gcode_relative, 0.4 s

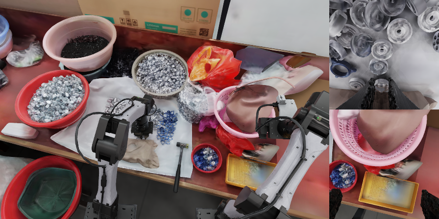R 261 -357 323, 45 0 -89, 2 -100 1, 94. L 352 127 15, -15 0 -99, 0 -100 0, 18. Camera -83 5 947, 55 2 -84, 5 -100 0

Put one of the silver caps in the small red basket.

T1 G91 G1 X0.0 Y0.0 Z0.0 A0.0 B0.0 C0.0 S94.0
T2 G91 G1 X3.2 Y-3.4 Z38.1 A-1.4 B-2.8 C1.0 S5.7
